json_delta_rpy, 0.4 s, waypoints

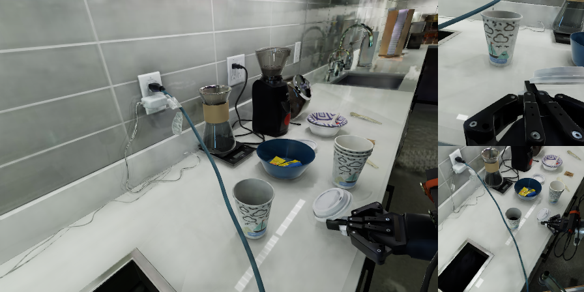R 407 216 51, 49 81 -31, 86 -50 7, 2. Camera 99 425 418, 88 4 -48, 1 -100 -7

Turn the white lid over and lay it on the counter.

{"arm": {"position": {"x": 16.2, "y": -9.9, "z": -17.0}, "rotation": {"roll": 2.9, "pitch": 2.7, "yaw": -4.0}, "grip": 0.00}}
